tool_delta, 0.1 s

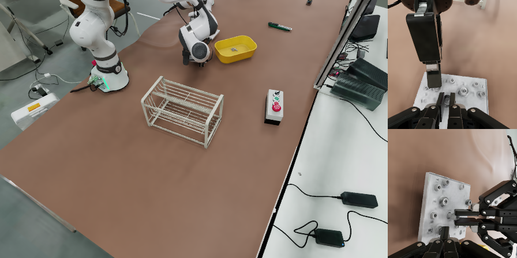R 41 813 1119, 6 64 77, 5 -77 64, 0. L 25 812 1158, -12 72 -68, -99 -1 16, 11. Camera 869, -1 81 59, 100 1 0

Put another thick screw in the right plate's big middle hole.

R504493503501501500501 L499500501500500500491
